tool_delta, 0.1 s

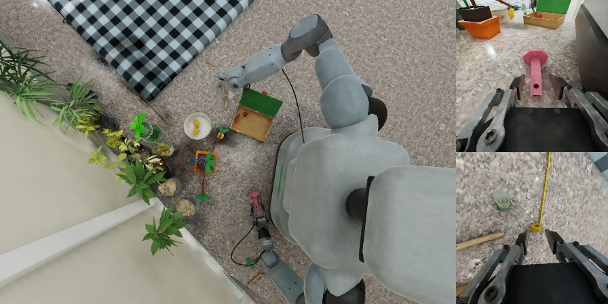R 12 1216 508, -7 92 39, 31 -35 88, 36. L 149 1221 -223, -17 48 86, 98 0 19, 51. Camera 1251, -1 100 6, 100 1 0

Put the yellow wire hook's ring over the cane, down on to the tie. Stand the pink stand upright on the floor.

R500500508500500500499 L500498507500500500499
